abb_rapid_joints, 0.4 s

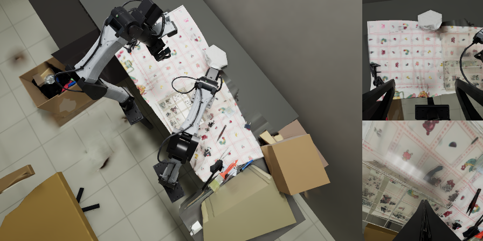R joints 37 123 109 -75 0 1, 334 25 101, 1 2 -100, 60 -80 -1, 2. L joints 13 77 98 -84 5 12, 274 276 304, 45 0 -89, -1 -100 -1, 98. Camera 119 -153 1016, 9 16 -98, 87 -50 0
T_ROB_R: MoveAbsJ [37.4,122.6,108.9,-75.1,-0.3,0.7], vmax, fine, tool0;
T_ROB_R: g_MoveTo 2.0;
T_ROB_L: MoveAbsJ [12.6,77.2,98.1,-84.5,5.2,11.8], vmax, fine, tool0;
T_ROB_L: g_MoveTo 98.2;

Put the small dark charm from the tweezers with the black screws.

T_ROB_R: MoveAbsJ [46.0,127.0,105.6,-69.2,-1.0,44.9], vmax, fine, tool0;
T_ROB_R: g_MoveTo 0.0;
